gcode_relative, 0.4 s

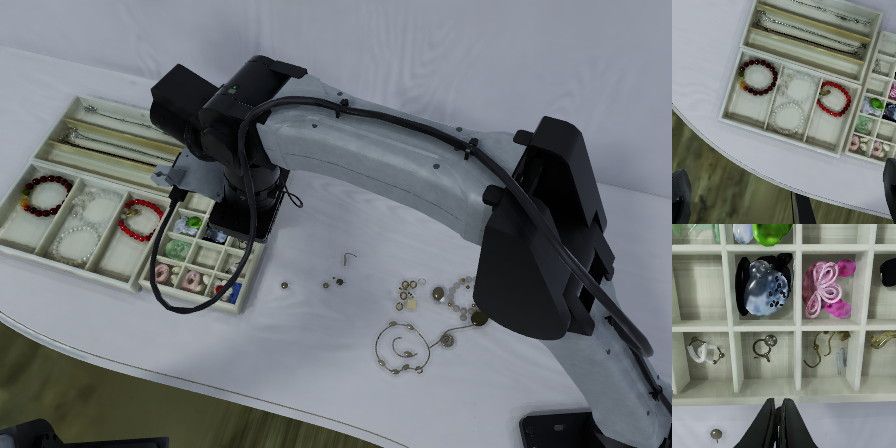R 284 104 64, 6 14 -99, 95 -32 1, 5. L 273 360 300, 44 1 -90, 1 -100 0, 98. Camera 8 27 608, 44 -5 -90, -6 -100 3

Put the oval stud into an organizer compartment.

T1 G91 G1 X-0.4 Y-1.5 Z-8.2 A-0.1 B-0.1 C0.1 S1.3
